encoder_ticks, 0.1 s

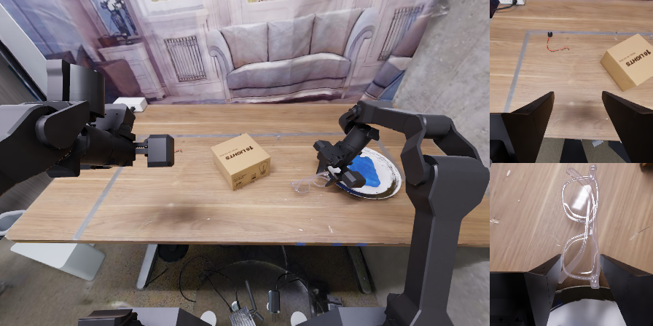R joints -5 131 106 -74 -20 -115, 409 -230 41, -12 35 -93, 95 31 0, 46. L joints 2 69 67 -49 0 0, 322 261 233, 64 2 -77, 3 -100 0, 61. Camera 8 23 542, 69 1 -73, 0 -100 -1
1988,3541,3258,1202,1825,741,46,2068,2829,2815,1488,2049,2047,61

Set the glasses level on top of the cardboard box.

2021,3495,3267,1198,1809,862,42,2068,2829,2815,1488,2049,2047,61
